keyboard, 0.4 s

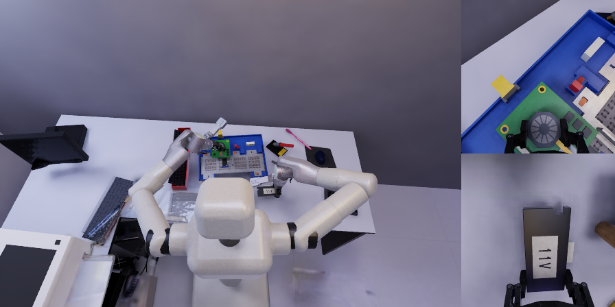R 236 1249 515, -1 100 5, -7 -6 100, 52. L -60 1166 742, 40 80 45, 75 0 -66, 46. Camera 1288, 0 86 51, 100 0 0

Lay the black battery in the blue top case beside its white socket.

R> x41 L> d1 f1 w3 x46
